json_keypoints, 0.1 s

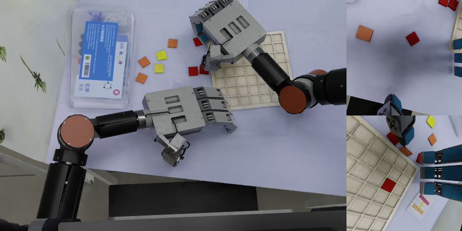R 525 -73 38, 6 1 -100, -100 -1 -6, 28, tips -101 -66 136, -95 -105 132, -70 -122 129, -44 -137 125. L 270 -2 34, -13 15 -98, 70 -69 -20, 141, tips -105 37 147, -155 201 129, -125 218 128, -93 232 128. Camera 85 36 907, 28 -1 -96, -4 -100 0
{"right": {"points": [518.2, -74.3, 158.2, 549.2, -72.4, 39.9, 501.6, -72.8, 37.0], "thumb": [-101.0, -65.6, 135.9], "index": [-95.2, -105.3, 131.9], "middle": [-69.8, -121.8, 128.6], "ring": [-43.6, -137.0, 124.7]}, "left": {"points": [285.0, -20.6, 152.0, 326.4, -57.6, 18.5, 213.5, 52.8, 50.1], "thumb": [-104.8, 36.9, 146.8], "index": [-154.7, 201.4, 129.4], "middle": [-124.9, 218.5, 128.1], "ring": [-93.4, 232.5, 127.9]}}

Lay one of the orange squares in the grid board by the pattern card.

{"right": {"points": [517.5, -73.4, 157.2, 549.0, -72.4, 38.6, 497.5, -72.7, 36.1], "thumb": [-101.1, -65.8, 135.8], "index": [-94.8, -104.7, 131.5], "middle": [-69.4, -121.1, 128.2], "ring": [-43.2, -136.3, 124.2]}, "left": {"points": [285.1, -20.7, 152.2, 326.8, -58.0, 18.7, 213.3, 53.0, 50.3], "thumb": [-104.9, 37.7, 146.7], "index": [-154.2, 200.7, 129.9], "middle": [-124.6, 217.9, 128.4], "ring": [-93.1, 232.1, 128.1]}}
